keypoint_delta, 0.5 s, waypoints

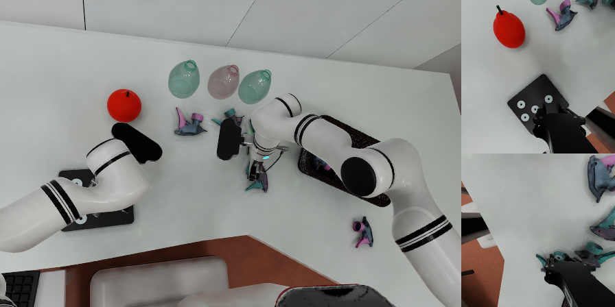R 360 838 214, 24 97 -10, 15 6 99, 32. L 5 808 108, 0 100 0, 87 0 -50, 33. Camera 861, 32 91 28, 94 -34 0

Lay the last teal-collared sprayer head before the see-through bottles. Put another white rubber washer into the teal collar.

R497486502500499491503500508 L500500500496501502503501497
